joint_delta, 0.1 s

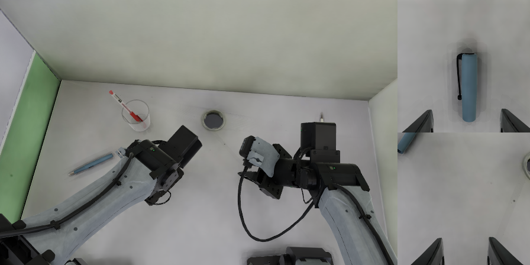R joints -6 65 36 -41 -42 -61, 227 -140 107, 31 64 -71, 89 -45 -1, 33. L joints -43 93 58 -54 -11 -84, 220 72 56, 14 14 -98, 66 -75 -1, 48. Camera 63 -19 765, 37 -2 -93, -7 -100 0

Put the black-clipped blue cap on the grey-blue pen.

R500500500500500500501 L516522468564497530501
